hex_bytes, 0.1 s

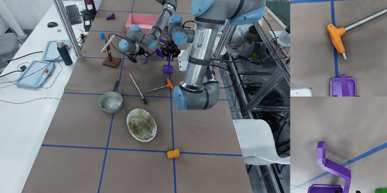R 28 963 1156, 59 65 48, -64 0 77, 29. L 182 860 971, 0 100 0, -99 0 11, 30. Camera 1015, 0 81 59, 100 0 0

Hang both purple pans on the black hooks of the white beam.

7FE7FA831800800800A89803800831800800800A90
